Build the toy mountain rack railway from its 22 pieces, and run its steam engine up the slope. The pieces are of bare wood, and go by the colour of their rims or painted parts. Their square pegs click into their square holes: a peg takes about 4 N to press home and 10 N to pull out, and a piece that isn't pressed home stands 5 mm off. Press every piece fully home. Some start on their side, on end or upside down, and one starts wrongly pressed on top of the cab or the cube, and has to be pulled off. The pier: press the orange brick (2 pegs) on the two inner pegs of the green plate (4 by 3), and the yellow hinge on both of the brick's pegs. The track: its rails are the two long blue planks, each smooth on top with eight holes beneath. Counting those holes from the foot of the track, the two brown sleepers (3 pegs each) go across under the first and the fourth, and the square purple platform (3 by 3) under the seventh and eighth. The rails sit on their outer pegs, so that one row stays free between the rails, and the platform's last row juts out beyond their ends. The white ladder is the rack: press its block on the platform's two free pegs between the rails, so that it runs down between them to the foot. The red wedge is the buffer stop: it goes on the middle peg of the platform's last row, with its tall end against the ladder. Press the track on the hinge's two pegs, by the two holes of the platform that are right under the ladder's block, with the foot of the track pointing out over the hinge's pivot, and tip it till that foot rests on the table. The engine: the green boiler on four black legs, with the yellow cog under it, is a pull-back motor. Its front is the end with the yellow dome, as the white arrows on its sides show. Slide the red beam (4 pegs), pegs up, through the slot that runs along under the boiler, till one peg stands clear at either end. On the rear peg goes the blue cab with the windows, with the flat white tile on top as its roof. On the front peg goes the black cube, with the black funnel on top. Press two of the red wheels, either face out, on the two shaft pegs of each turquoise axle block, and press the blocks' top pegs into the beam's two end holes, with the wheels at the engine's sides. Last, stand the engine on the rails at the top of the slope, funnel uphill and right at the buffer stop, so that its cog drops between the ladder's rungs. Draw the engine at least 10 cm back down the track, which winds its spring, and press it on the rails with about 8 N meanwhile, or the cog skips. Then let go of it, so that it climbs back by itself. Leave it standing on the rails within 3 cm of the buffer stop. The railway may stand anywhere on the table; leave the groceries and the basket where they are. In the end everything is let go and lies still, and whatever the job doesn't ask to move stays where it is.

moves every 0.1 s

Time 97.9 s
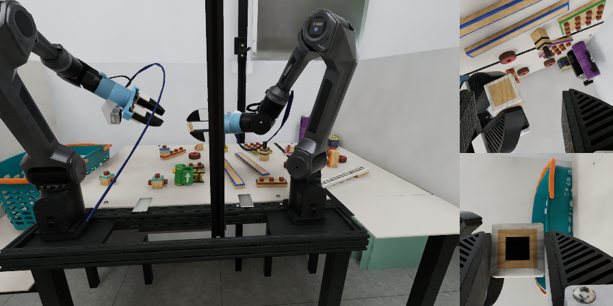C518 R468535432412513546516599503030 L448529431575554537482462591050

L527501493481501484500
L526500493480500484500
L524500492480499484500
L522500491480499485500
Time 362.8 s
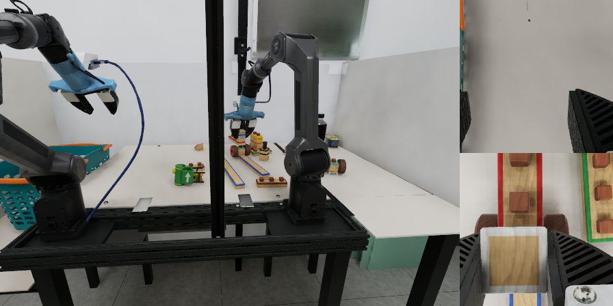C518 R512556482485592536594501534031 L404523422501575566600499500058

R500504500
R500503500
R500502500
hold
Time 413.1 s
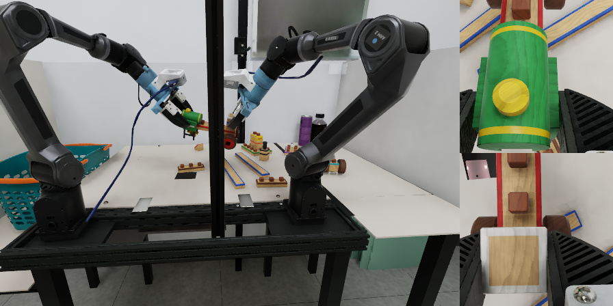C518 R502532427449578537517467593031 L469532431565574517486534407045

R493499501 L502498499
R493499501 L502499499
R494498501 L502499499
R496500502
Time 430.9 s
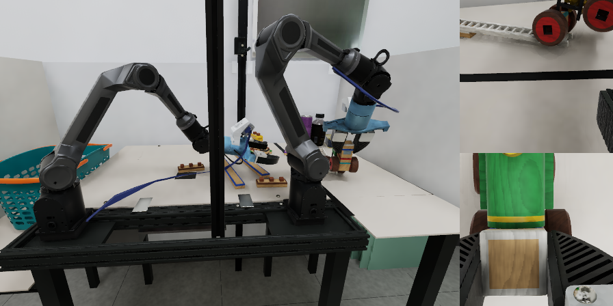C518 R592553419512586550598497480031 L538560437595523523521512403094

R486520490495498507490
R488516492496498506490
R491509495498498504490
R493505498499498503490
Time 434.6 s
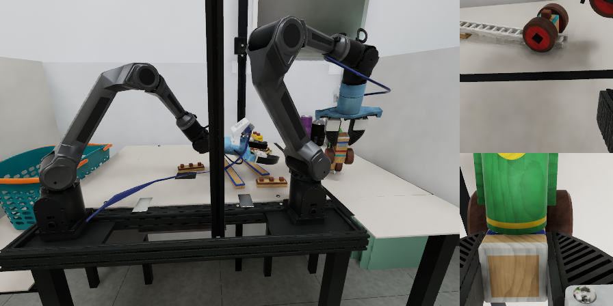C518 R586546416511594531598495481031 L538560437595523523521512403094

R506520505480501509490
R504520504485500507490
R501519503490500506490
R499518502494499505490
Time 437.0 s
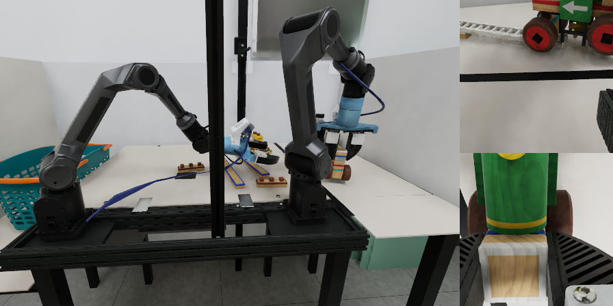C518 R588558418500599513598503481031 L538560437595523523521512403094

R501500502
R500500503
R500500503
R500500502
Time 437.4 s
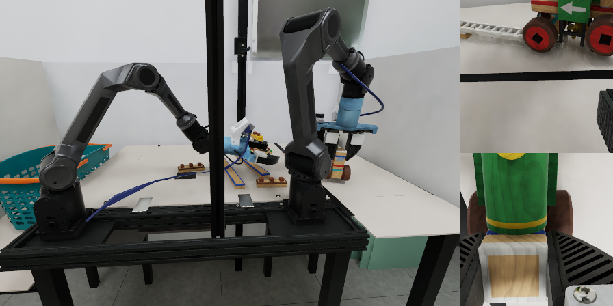C518 R588558419500599514598502481031 L538560437595523523521512403094

R501501501
R501502501
R500503500
R500503500
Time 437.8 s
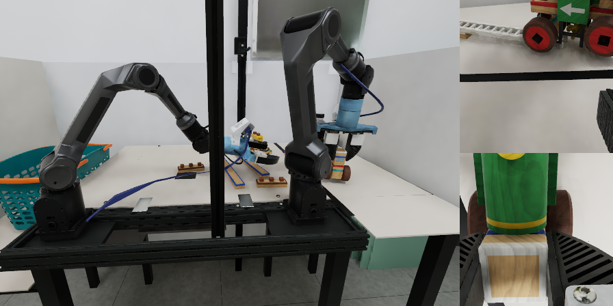C518 R588559419500599514598502481031 L538560437595523523521512403094

R500503500
R501504501
R501504501
R500504501
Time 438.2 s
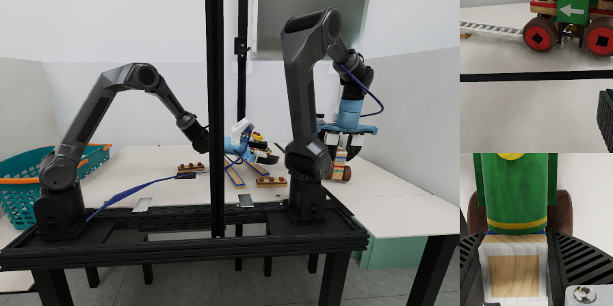C518 R588560420501599514598501481031 L538560437595523523521512403094

R498503500
R498503500
R498503499
R498503499
R498503499
R499502499
R499502499
R499502499
R499502500
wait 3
R500496501498500500490
R501491503497501501490
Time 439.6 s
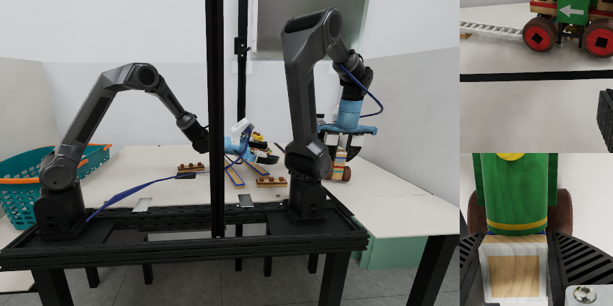C518 R588560420501599513598501481031 L538560437595523523521512403094

R501490498
R501491493
R500492493
R501492495
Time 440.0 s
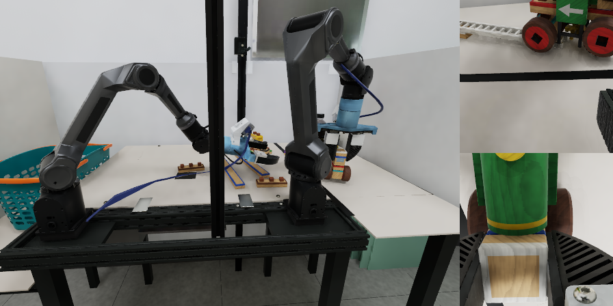C518 R588559420500599512598502480031 L538560437595523523521512403094

R501493496
R500494497
R499494499
R498495499
R498495499
R499496499
R499497498
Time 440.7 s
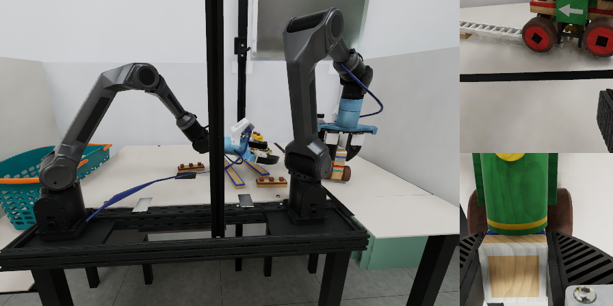C518 R588560420500599512598502480031 L538560437595523523521512403094

R499498498
R498498498
R498499498
R499501499
R499502499
R500503499
R500502499
hold
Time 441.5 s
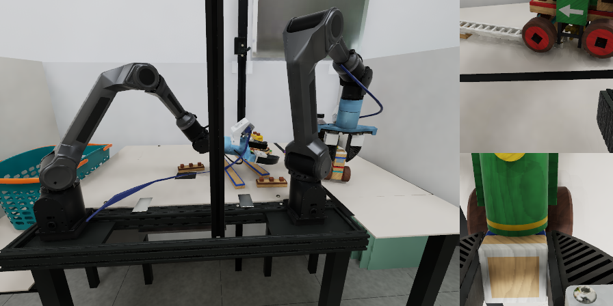C518 R588560420500599511598502480031 L538560437595523523521512403094

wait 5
R501497501501500500490
R502494502503501501490
R502490498499501501490
R502486494496500500490
R502487495496500500490
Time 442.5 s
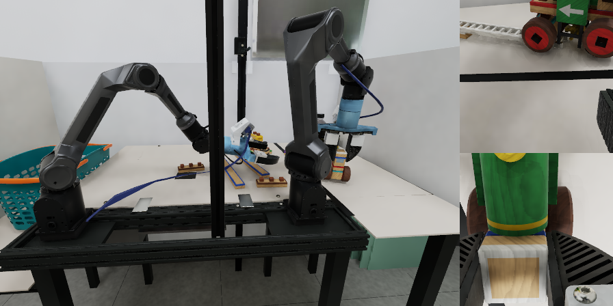C518 R588560420499599511598503480031 L538560437595523523521512403094

R502491496
R502493500
R501494502
R501494501
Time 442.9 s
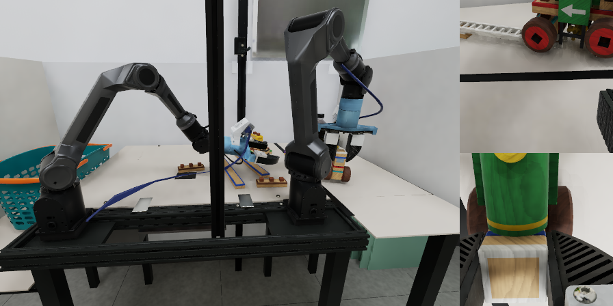C518 R588560419499600509598503479031 L538560437595523523521512403094

R502493501
R502493500
R502492500
R502492500
R502492500
R503492500
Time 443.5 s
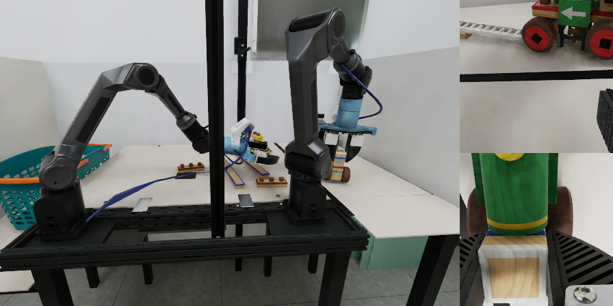C518 R588560419498600507598503480031 L538560437595523523521512403094

R503493501
R502494501
R502496501
R501498501
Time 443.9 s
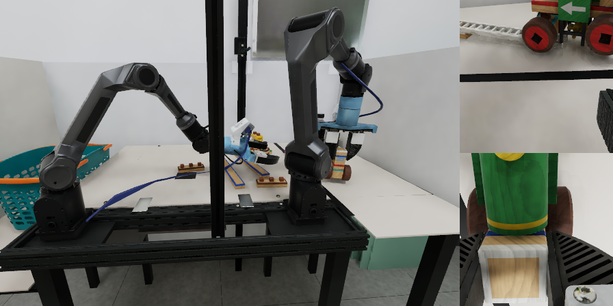C518 R588558419499600508598502480031 L538560437595523523521512403094

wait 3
R498500500
R496500500501501499490
R496501500
R496504499
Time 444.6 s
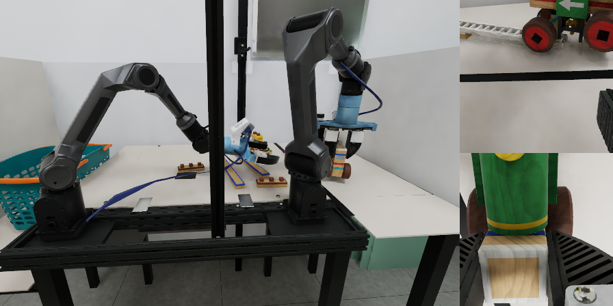C518 R588557419501600509598501479031 L538560437595523523521512403094

R496507498
R497508498
R498508499
R500508501
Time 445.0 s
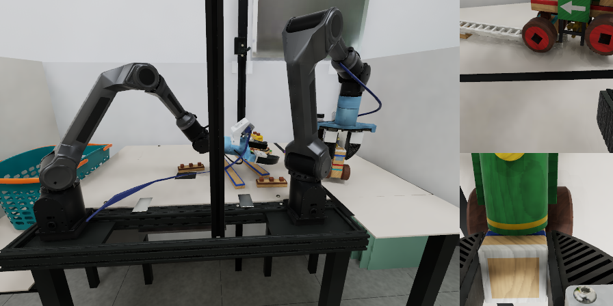C518 R587558419500600509598502479031 L538560437595523523521512403094

R500508501
R500509502
R500509501
R499508500
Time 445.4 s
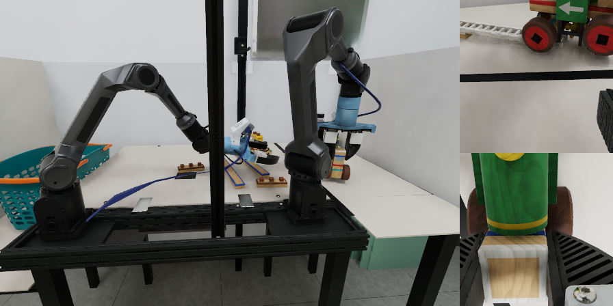C518 R588558420501600509598501479031 L538560437595523523521512403094

R499507499
R499507499
R499507499
R499507499
R499506500
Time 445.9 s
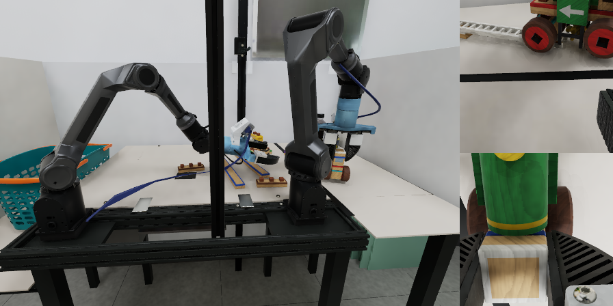C518 R588559419501600509598501479031 L538560437595523523521512403094

R499503500
R499503499
R498503499
R498502499
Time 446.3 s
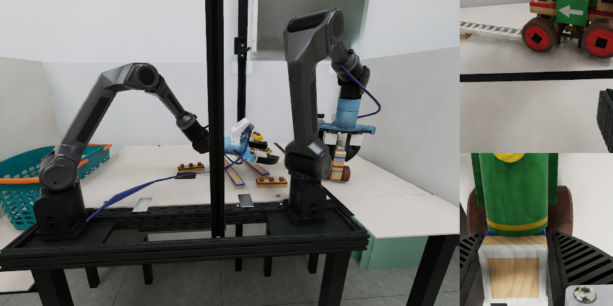C518 R588560420501600509598501479031 L538560437595523523521512403094

R498502499
R498501499
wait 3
R500496501498500501490
R501491502
R501490497
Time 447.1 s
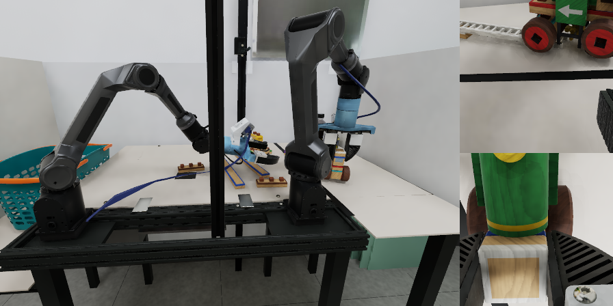C518 R588560420501600508598501479031 L538560437595523523521512403094

R501490493
R501492492
R501493494
R501494496
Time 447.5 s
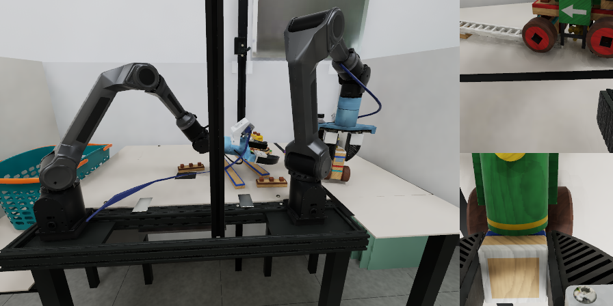C518 R587559419499600507598502479031 L538560437595523523521512403094

R501495499
R500495501
R500495502
R501495502
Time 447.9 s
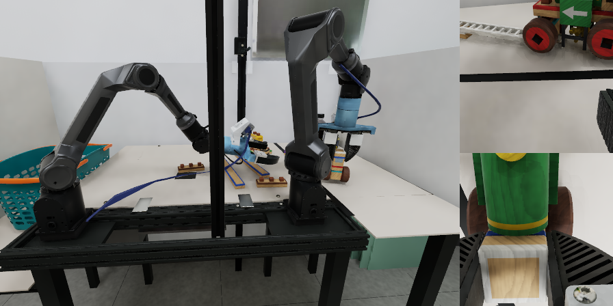C518 R587559418499600506598503479031 L538560437595523523521512403094

R501496502
R502496501
R502497501
R503497501
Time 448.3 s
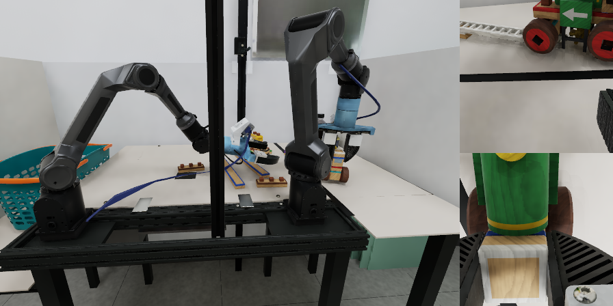C518 R586560418498600506598503479031 L538560437595523523521512403094

R503498502
R503498502
R504499503
R504500504
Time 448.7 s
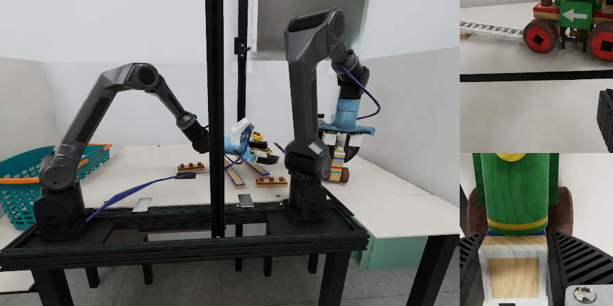C518 R586560418499600506598503478031 L538560437595523523521512403094

R504500503
R503499503
R503498503
R503498503
R503498503
R503498503
R503498503
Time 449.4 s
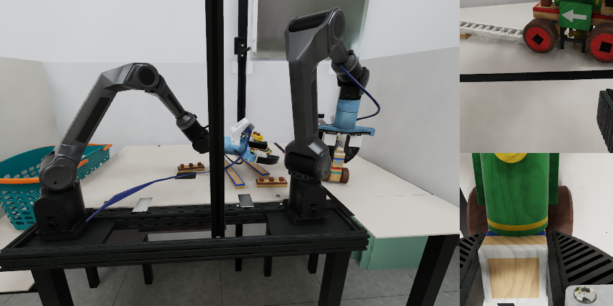C518 R587561419499600506598503478031 L538560437595523523521512403094

R503498503
R502498502
R502498502
R502499501
R502499501
R501499501
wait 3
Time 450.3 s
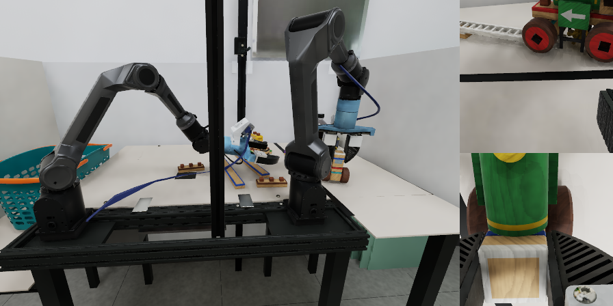C518 R587561419499600507598502478031 L538560437595523523521512403094

R501499500500500500530
R501499500500500500530
R501499500500500500524
R500499500499500501506
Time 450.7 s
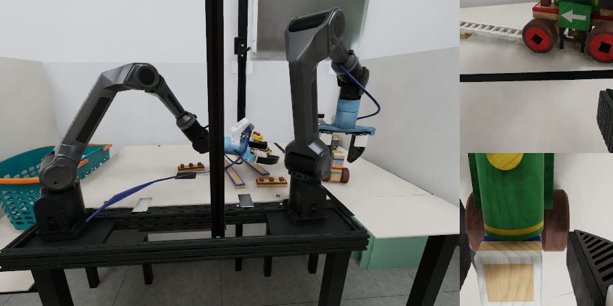C518 R588560419500600508598501478058 L538560437595523523521512403094

hold
R498500499
R497501497
R497501497
R498501498
R498501499
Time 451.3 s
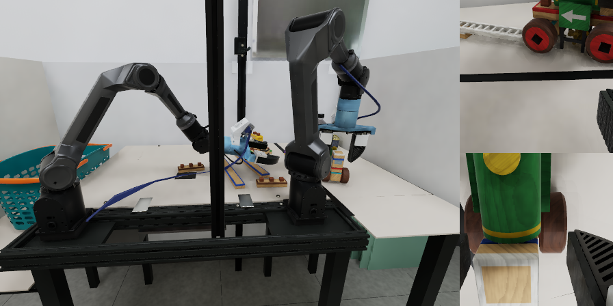C518 R588560420500600507598502478059 L538560437595523523521512403094

hold
hold
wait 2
R500488502502500499500 L487492500500496503500
R500477504 L474484501500493507500
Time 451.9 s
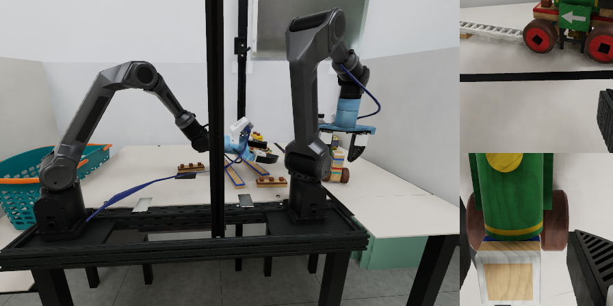C518 R588559420499600507598502479059 L536558436594524525522512403094

R498473510506496497500 L463485503499489510500
R496474515509492494500 L458491505498488513500
R494480516510491494500 L461499505497489512500
R492483520510488495500 L460503504496489512500
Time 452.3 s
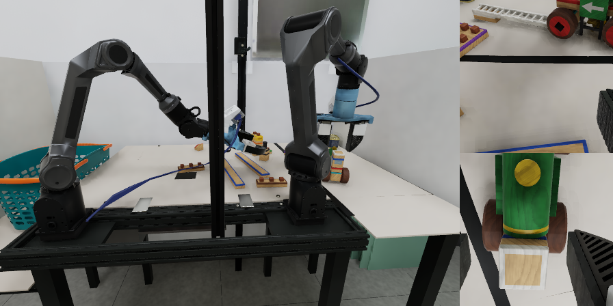C518 R587553422503599513599499484059 L526552437589532533530516406094

R492485523509487495500 L457502503496489511500
R492485526509486495500 L456501503496489511500
R492486529509486495500 L455500503496489510500
R490487531509485496500 L454499502496489509500
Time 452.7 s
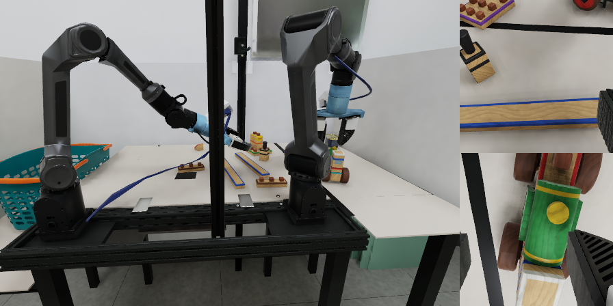C518 R583549430503598520600497501059 L511549437580542543539517410094

R490488531508485496500 L455500501496490509500
R487489532508485497500 L454499500496490508500
R486492533507485498500 L454499499495489507500
R485493532506485498500 L455500499495490506500
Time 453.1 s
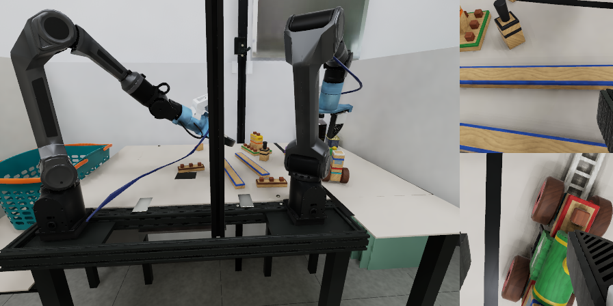C518 R578547439501596526598494518059 L497545437572548550547518414094

R483494532506485499500 L455500498495490505500
R481495532506485499500 L454499498495489505500
R481496532506485499500 L456499497496490505500
R479497532505485499500 L455499497496489505500
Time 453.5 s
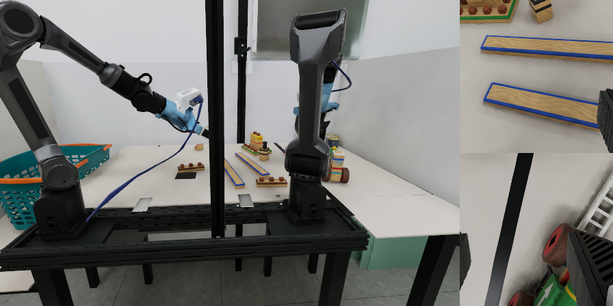C518 R572546446496596529594494533059 L485542437565552555555517418094

R477497532505484499500 L454499496496489504500
R477498531505485500500 L455499496496490504500
R475499530505485500500 L454499495495490503500
R473501530504485501500 L453498495495490502500
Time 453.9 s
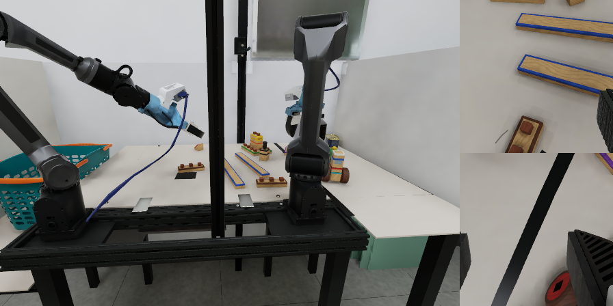C518 R563547456490595529586493551059 L469539435556553563566518427094

R472501529504485501500 L455499494495490502500
R470504529504485501500 L456499493494490501500
R468506529504485501500 L456499491494490500500
R469507527503485501500 L458499491495490500500
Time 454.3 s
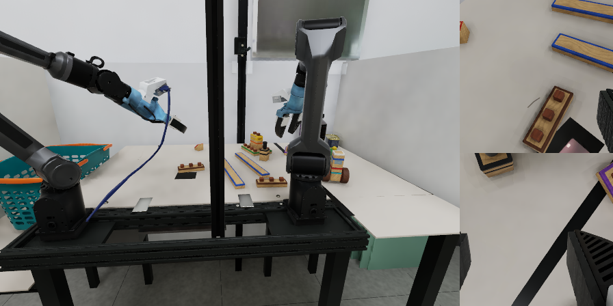C518 R554549463484595528577494564059 L456535434549554568573516434094

R468510526502485501500 L459499490495489499500
R467514525502485502500 L459499489495488499500
R467516523502486502500 L459498489495487499500
R472523520499488502500 L460499489494487499500
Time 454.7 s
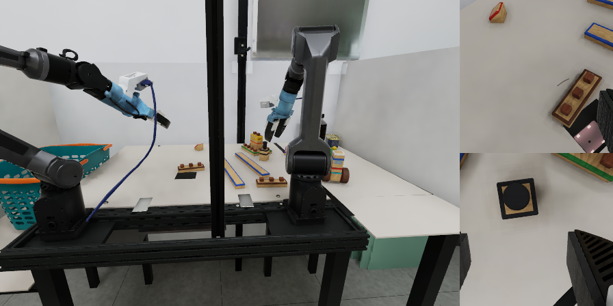C518 R542556470477595522563497578059 L440532431539555574583514446094

R476528517497490502500 L460499489494486498500
R479531515496491502500 L462499489494486498500
R487520511499495501500 L462497489494485498500
R493507509 L461494489493484497500
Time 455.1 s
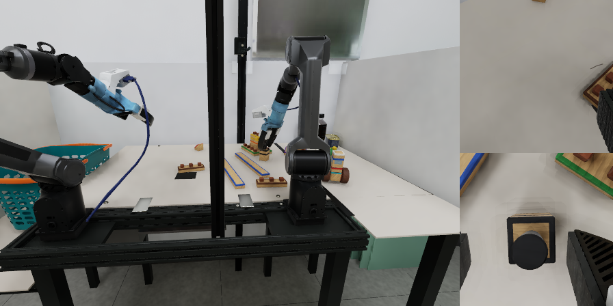C518 R537565472474596513556504583059 L428530429528557577591510459094

R497498508503500501500 L471495491494487497500
R499496507503500501500 L473495491492487497500
R499497506 L474495491490487497500
R499498505 L478497492491489497500
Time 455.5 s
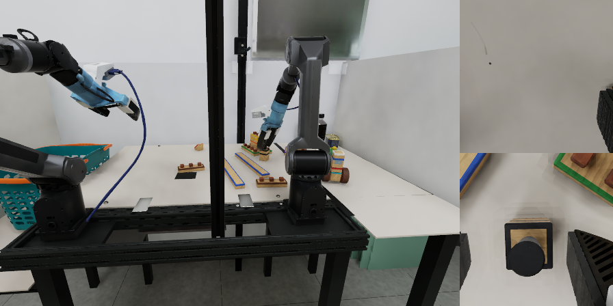C518 R536565473473595514555503583059 L415526426514561578597506478094

R500498504 L482498492491490497500
R500498503 L484500493490491497500
L485500494489491496500
L488502495491493497500
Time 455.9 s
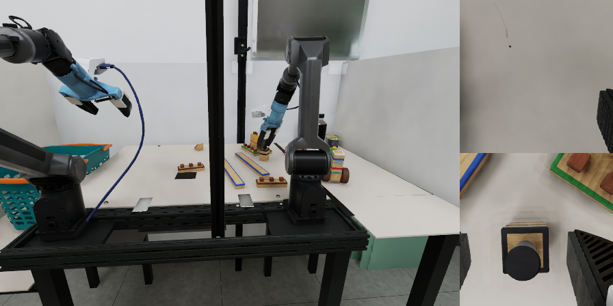C518 R536565474473595515555502583059 L410524424508565575599503487094

L491503496492494497500
L493503496492495496500
L493503497492495496500
L493503497493495497500
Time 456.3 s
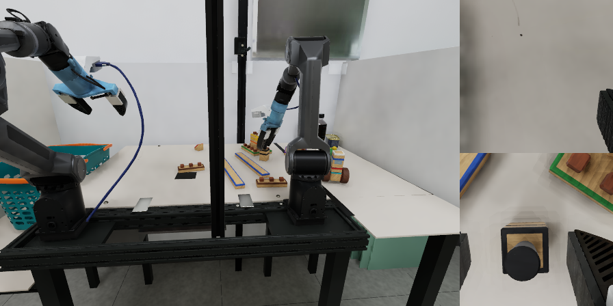C518 R536565474473595516555502583059 L406523423504570572600500494094

L494503497493495497500
L493502497493495497500
L494504497494496497500
L497504498495498498500
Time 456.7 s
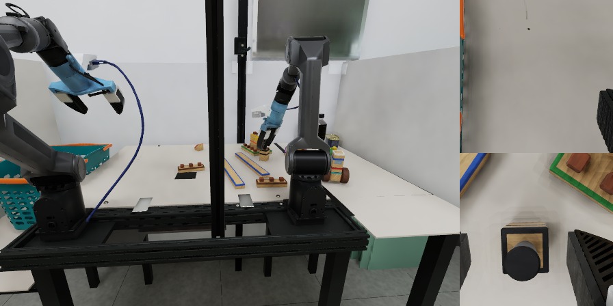C518 R536565474473595516555502583059 L404523422502572569600498499094

L500505498496500498500
L502504499497500498500
L502504499497501499500
L503504500497501499500
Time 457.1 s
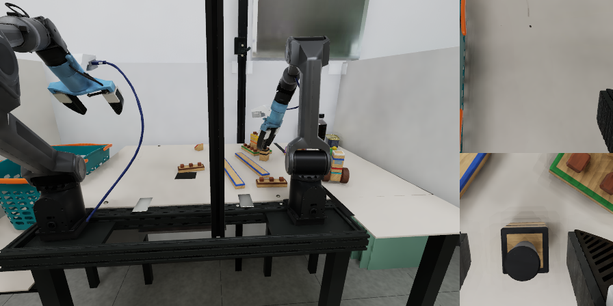C518 R536565474473595516555502583059 L404523422502573568600498500094

L502504500
L501502500
hold
hold
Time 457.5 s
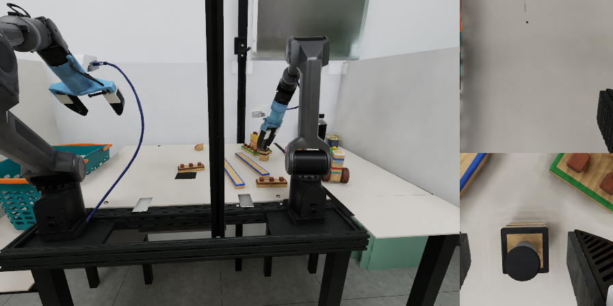C518 R536565474473595516555502583059 L404524422503574567600497499094

hold
hold
R501507501
R502514502500499499500
R502518501
